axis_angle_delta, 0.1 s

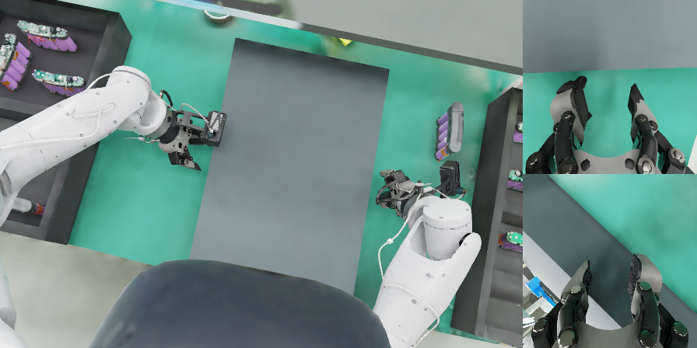R 449 -231 87, 48 29 -83, -71 -42 -56, 47. L 415 195 84, -10 -48 -87, -99 -5 14, 49. Camera 193 -3 1068, 21 5 -98, 23 -97 0

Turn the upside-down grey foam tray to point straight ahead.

right position: -0.2 0.5 -0.1; rotation: -0.64 0.34 0.69 0.3; gripper: 4.8
left position: 0.0 -0.5 0.0; rotation: 0.31 0.21 -0.93 0.2; gripper: 4.8
